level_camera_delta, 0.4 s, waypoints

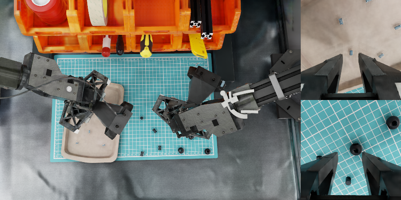R 108 764 104, 10 97 20, 89 1 -46, 29. L -137 767 125, -1 100 0, -51 0 -86, 17. Camera 800, 3 98 18, 100 -3 0

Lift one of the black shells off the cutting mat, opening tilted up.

R507515499501487499499 L500511499500500501499
